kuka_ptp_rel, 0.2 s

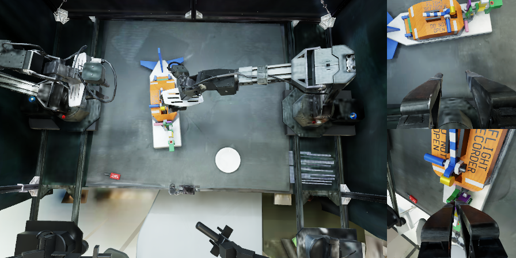R joints -2 18 3 17 38 63, -31 72 134, -17 51 -84, 21 -82 -54, 0. L joints -7 -49 40 4 71 -7, -6 266 257, 0 -48 -88, -100 1 0, 31. Camera -248 -16 963, 18 0 -98, 3 -100 0

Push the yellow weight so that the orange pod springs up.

R: PTP_REL {A1 4.78, A2 1.87, A3 -4.62, A4 -7.60, A5 6.67, A6 10.10}
R: GRIP(0.4)
L: GRIP(30.4)
